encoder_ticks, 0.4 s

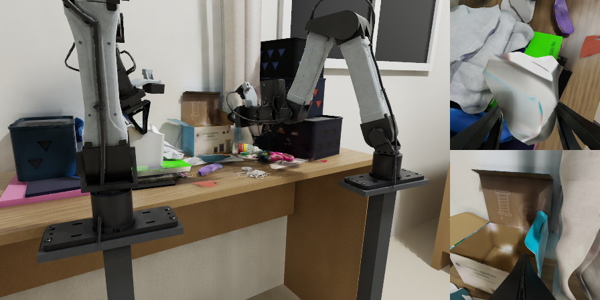R joints 28 111 39 64 5 0, 440 -97 127, 92 38 -13, 38 -92 2, 0. L joints -5 77 59 -56 18 61, 269 235 140, 23 -33 -91, -92 -38 -10, 62. Camera -485 322 251, 89 -38 -23, -40 -92 0
2363,3312,2497,2777,2108,2047,0,1991,2922,2719,1406,2254,2745,62

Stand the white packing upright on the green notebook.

2363,3312,2497,2777,2108,2047,0,2004,2882,2687,1442,2288,2762,44
